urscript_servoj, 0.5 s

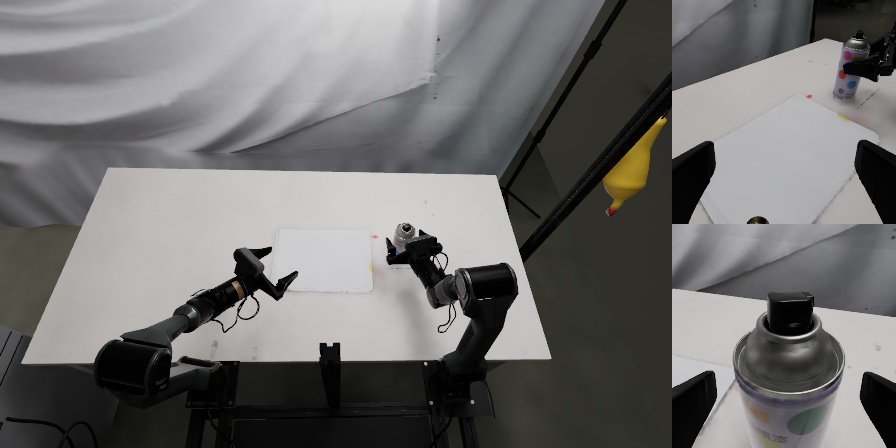R joints 7 102 -20 -8 -61 1, 382 -225 100, 92 24 -31, 25 -97 -1, 99. L joints -11 75 -16 53 -43 -31, 270 132 170, 67 -67 -33, -71 -71 0, 99. Camera -172 -18 1039, 54 0 -84, -1 -100 -1
servoj([0.1149, 1.7801, -0.3512, -0.1387, -1.0640, 0.0260]) # right
rq_move(2) # right
servoj([-0.1959, 1.3175, -0.2738, 0.9197, -0.7569, -0.5327]) # left
rq_move(2) # left

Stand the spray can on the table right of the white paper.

servoj([0.1123, 1.7887, -0.3451, -0.1398, -1.0641, 0.0218]) # right
rq_move(0) # right
rq_move(0) # left
